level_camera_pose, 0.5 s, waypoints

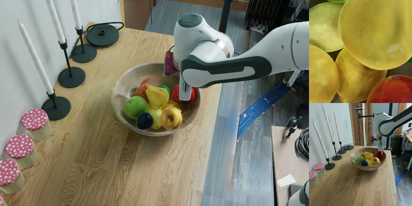R 100 984 767, 1 100 0, 8 0 100, 67. Camera 1087, 0 80 59, 100 0 0
R525746442501600500508500600067

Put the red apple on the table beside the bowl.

R525746442500600500508500600027
